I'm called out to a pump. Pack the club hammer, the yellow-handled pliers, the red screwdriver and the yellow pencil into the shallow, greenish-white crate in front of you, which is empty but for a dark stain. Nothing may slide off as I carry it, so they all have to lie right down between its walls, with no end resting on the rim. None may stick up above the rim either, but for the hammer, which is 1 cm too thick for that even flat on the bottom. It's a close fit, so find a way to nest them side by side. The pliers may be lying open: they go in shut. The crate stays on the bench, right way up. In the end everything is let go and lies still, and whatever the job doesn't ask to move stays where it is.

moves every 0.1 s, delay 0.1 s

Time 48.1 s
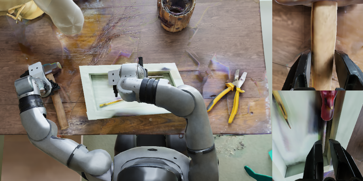C582 R498690282513598513492488599010e524632257 L408711274496599513595500530030e428651237

R512496495498492502500 L501502489499523499490
R512498494498492501540 L503504488498524498490
R512499494498492501540 L504504488498525498490
R513501494498492501540 L503504488498525498490
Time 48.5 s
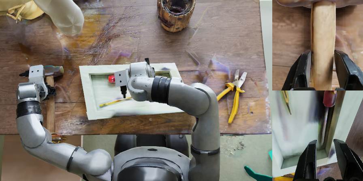C582 R503688281510599512485489598043e531630257 L407711271498599515600501503030e426649232

R514501494498492502535 L503504487497524498490
R513502495499492502522 L503504487497524499490
R513502496499493501508 L502504487497524499490
R513503496499493501500 L502504487498524499490
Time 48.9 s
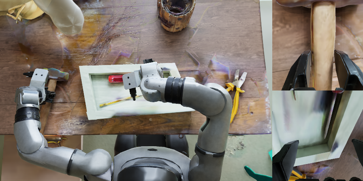C582 R508688280508599511479490597077e539628257 L407711268503599514597501474030e425647228

R514503496499493501500 L501504487498524499490
R514503495499493501500 L500503486498524499490
R513503495499492501500 L500503486498524499490
R513503495499493501500 L499503486497523499490
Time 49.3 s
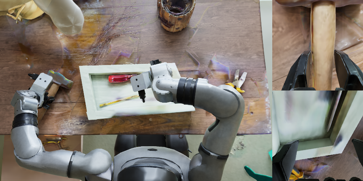C582 R514688280506599511473491596077e546627255 L406711265506599513585501448030e424646224

R514503495498493501500 L499502486497523499490
R513503495498493501500 L498502485498523499490
R513504495498493501500 L498502484498523499490
R513504495499493501500 L497502484498522499490
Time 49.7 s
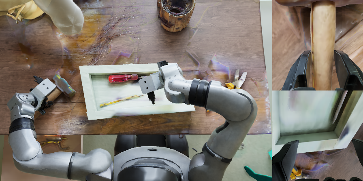C582 R520688279504599510467492594077e552627253 L406712262510599511567501426030e424645222

R514504495499493501500 L497502485497522500490
R514504495499493501500 L496502484497522500490
R513504495498493501500 L495501483497522500490
R513504495498493501500 L495502483498522500490
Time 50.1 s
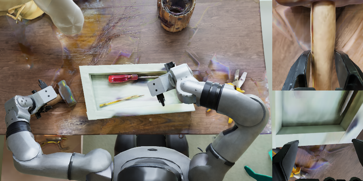C582 R525689278502600509462492592077e558627250 L405711259513599507544501410030e424646222

R513504495498492501500 L495502484498522500490
R514504495498492501500 L495503484498522500490
R513504495498493500500 L495503484497522501490
R513505495498493500500 L494504483497522501490
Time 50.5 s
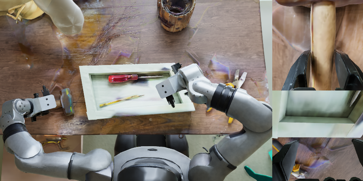C582 R531689277500600508456493590077e563628247 L405712256515599504517502401030e423648223

R513505495498493501500e514508491 L494505482497522501490
R514505495498493501500 L494505485497514501490
R513503496499493501500 L494504488497506501490
R512501498500493501500 L495503491497500501534
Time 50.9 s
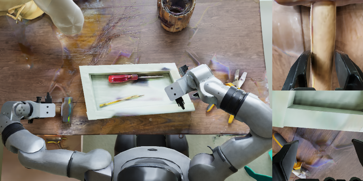C582 R536691276499600506451494587077e568629243 L404713253516599501496502400030e424651224

R513503497499494501500 L495503491497498501534
R514504496499494501500 L496497492497497501528
R514504496499493501500 L496491493497497501508
R514504496498493501500 L498487496
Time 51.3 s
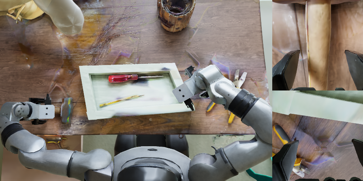C582 R542691275497600505446494584077e571630240 L403711251514599498496499400062e424650224

R513504496498493500500 L500486499
R514504496498494500500 L502486501501491502500
R514504496498494501500 L504487501501483504500
R515505496498494501500 L507491500499479505500
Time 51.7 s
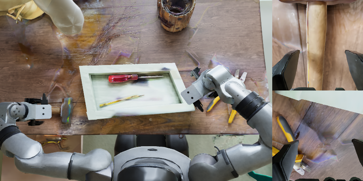C582 R547692275497600503441495581077e574631237 L403705251512599500505500400062e424645220

R514505496498494501500 L510495501498478504500
R514505496498494501500 L510495502498478505500
R514504496498494501500 L510495502498477505500
R515504495498494501500 L510495503498477505500
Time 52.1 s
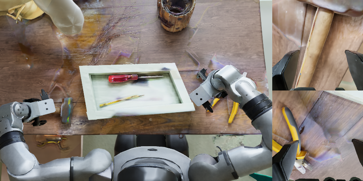C582 R553694274496600502436496577077e575632235 L406703251505600500530499404062e425639215

R515504495498494501500 L511496503498477505500
R515505495498494501500 L512497503498477505500e503493502
R514505496498495501500 L512497502497477505500e502496505
R514504496498495501500 L513497504498477504500
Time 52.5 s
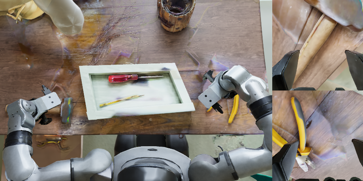C582 R558695273496600499432497573077e576633233 L409702250498600494554496416062e425637214

R514504496498495501500 L514494510500477504500
R515505496498494501500 L514499505497477503500
R515505496498494501500 L513499502496477504500
R514505496498494501500 L512499501496477504500
